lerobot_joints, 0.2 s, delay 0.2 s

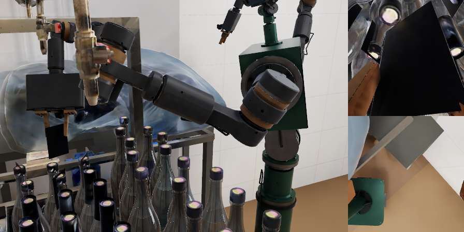R joints 107 43 100 99 -48 75 13, 327 -492 448, 37 3 -93, 2 -100 -2, 72. L joints -41 64 27 -69 -106 113 29, 546 495 303, -22 42 -88, -88 -47 0, 37. Base. Head 34 40. Camera -2 1135 606, 32 -89 -31, -94 -34 0
{"right_j1.pos": 107.0, "right_j2.pos": 43.5, "right_j3.pos": 100.2, "right_j4.pos": 99.2, "right_j5.pos": -48.0, "right_j6.pos": 74.8, "right_j7.pos": 13.1, "right_grip.pos": 100, "left_j1.pos": -41.1, "left_j2.pos": 63.8, "left_j3.pos": 27.3, "left_j4.pos": -69.0, "left_j5.pos": -106.1, "left_j6.pos": 113.2, "left_j7.pos": 28.7, "left_grip.pos": 51, "forward.pos": 0.0, "left.pos": 0.0, "turn_left.pos": 0.0, "pan.pos": 34.3, "tilt.pos": 40.0}

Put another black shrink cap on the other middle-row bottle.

{"right_j1.pos": 107.0, "right_j2.pos": 43.5, "right_j3.pos": 100.2, "right_j4.pos": 99.2, "right_j5.pos": -48.0, "right_j6.pos": 74.8, "right_j7.pos": 13.1, "right_grip.pos": 100, "left_j1.pos": -40.3, "left_j2.pos": 63.8, "left_j3.pos": 28.0, "left_j4.pos": -67.3, "left_j5.pos": -105.2, "left_j6.pos": 112.4, "left_j7.pos": 30.6, "left_grip.pos": 43, "forward.pos": 0.0, "left.pos": 0.0, "turn_left.pos": 0.0, "pan.pos": 34.2, "tilt.pos": 40.0}
